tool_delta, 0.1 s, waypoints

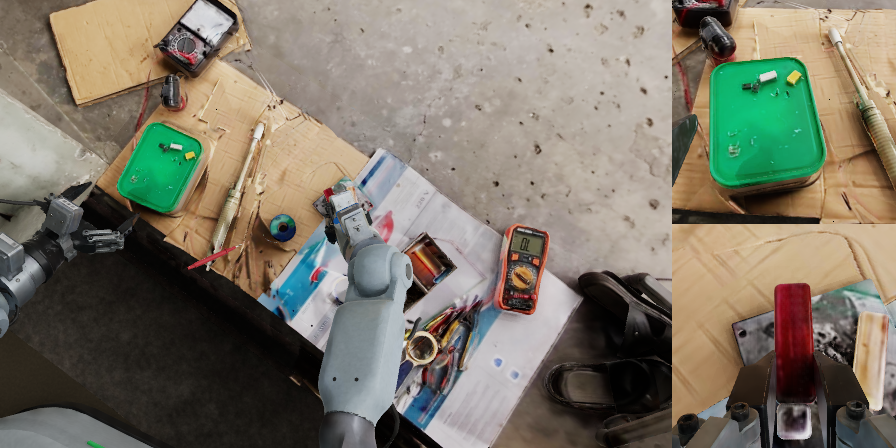R -1 1162 257, -24 80 54, 91 0 41, 19. L -380 966 231, 42 58 70, 86 0 -52, 101. Camera 1198, 0 98 19, 100 0 0

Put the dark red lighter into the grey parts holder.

R520499476500501499481
